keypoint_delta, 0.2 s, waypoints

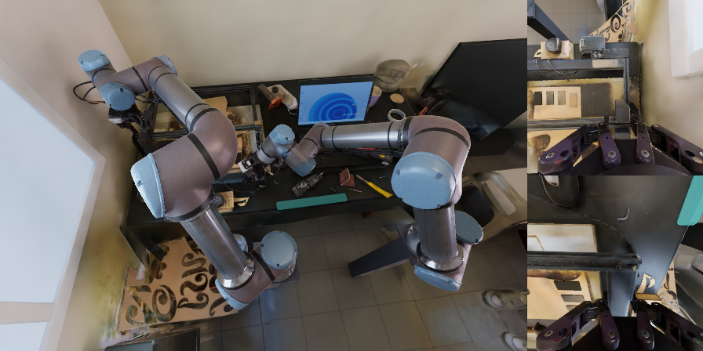R -76 878 501, -50 87 -5, 12 1 -99, 47. L -488 721 620, 0 100 0, -100 0 -8, 46. Camera 952, 1 87 50, 100 -1 0

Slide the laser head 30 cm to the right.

R500500500505500460495500540 L494503497496500497504500503
